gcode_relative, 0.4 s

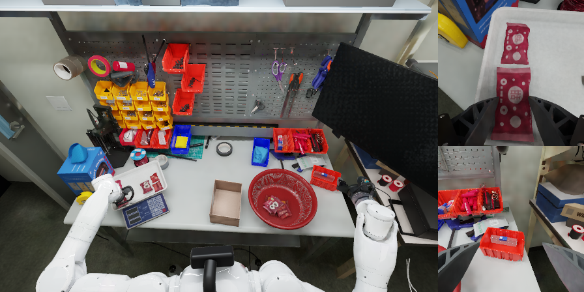R 397 -638 260, 84 -28 -47, -32 -95 0, 77. L 464 476 115, 37 24 -90, 52 -85 -1, 37. Camera -126 -18 1120, 67 -3 -74, -6 -100 -2

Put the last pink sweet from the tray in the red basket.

T2 G91 G1 X-4.2 Y-83.7 Z42.3 A3.3 B-2.4 C-11.1 S0.0
